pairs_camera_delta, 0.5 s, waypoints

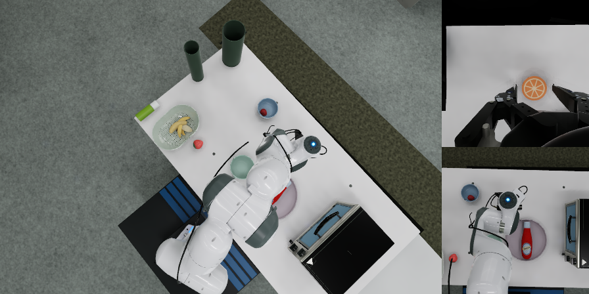R 337 45 1286, 0 13 99, 69 72 -10, 74. Camera 1299, 0 -13 -99

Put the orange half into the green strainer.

position x=+2 y=-1 z=+3 rotation rx=+0.0 ry=+0.0 rz=-0.1 grip=-71
